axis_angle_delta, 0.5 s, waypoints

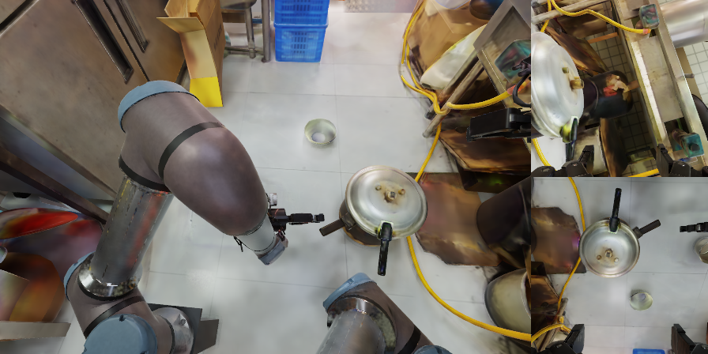R 371 -349 874, 48 -2 -88, 1 100 -2, 87. L 370 -129 424, 11 -99 -2, -27 -5 96, 66. Camera 83 -3 1209, 48 7 -87, 8 -100 -4

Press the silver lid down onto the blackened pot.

left position: 0.4 1.2 0.3; rotation: -0.45 -0.06 0.89 1.1; gripper: 6.6
